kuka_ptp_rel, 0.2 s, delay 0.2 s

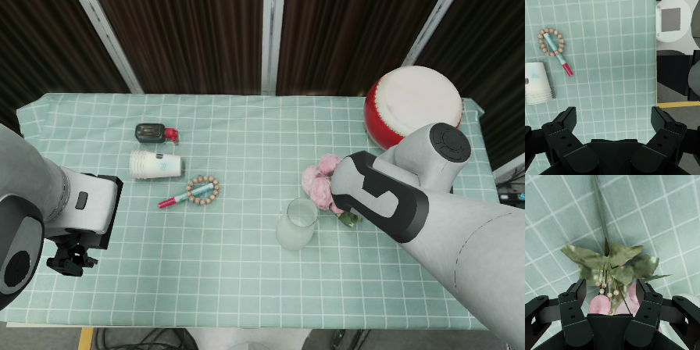R joints 0 12 0 -139 19 153 50, 505 -236 83, 6 15 -99, -93 37 0, 58. L joints 0 -40 0 -154 -1 113 46, 327 248 295, -3 -1 -100, -100 1 3, 85. Camera 227 -22 896, 35 2 -94, 8 -100 1

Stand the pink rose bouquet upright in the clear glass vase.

R: PTP_REL {A1 -0.05, A2 1.01, A3 0.29, A4 0.12, A5 0.44, A6 0.88, A7 -0.31}
